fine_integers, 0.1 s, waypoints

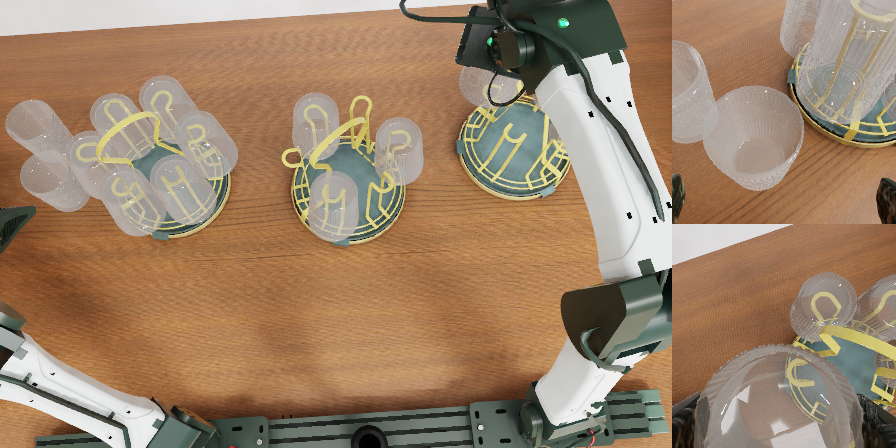R 459 -200 297, 57 -18 -80, -34 -94 -3, 68. L 365 512 146, 61 -55 -57, -64 -77 5, 93. Camera 15 32 903, 34 0 -94, -6 -100 -2
45924,-20005,29668,28568,-5241,9639,6768,36548,51177,14557,23598,-8229,12140,9269

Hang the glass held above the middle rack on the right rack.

46338,-20249,28667,28255,-5246,9543,2682,36845,52677,12770,23656,-8560,12286,9326
